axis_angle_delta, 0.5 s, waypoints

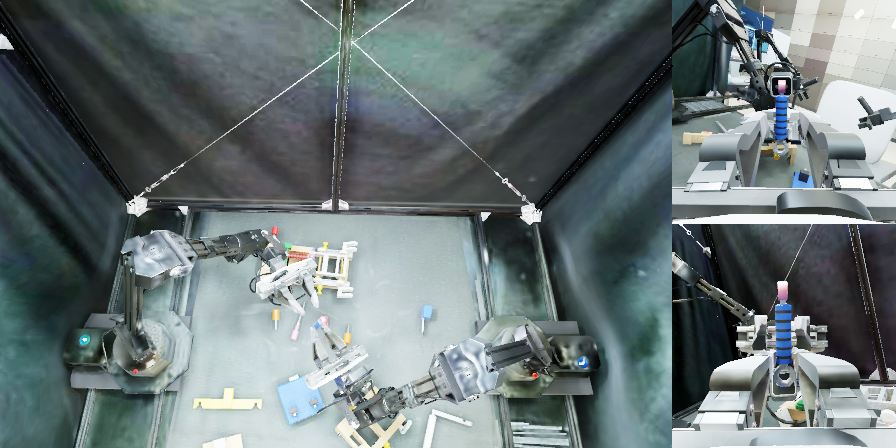R 26 40 190, 82 44 37, 53 -82 -22, 13. L 68 63 222, -81 -57 13, -53 82 22, 30. Camera -215 28 1236, 44 -2 -90, 1 -100 3

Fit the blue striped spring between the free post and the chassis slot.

right position: -0.1 -0.1 0.4; rotation: 0.96 0.28 0.01 1.7; gripper: 0.0
left position: -0.5 -0.4 0.0; rotation: -0.31 0.08 0.95 0.5; gripper: 3.1
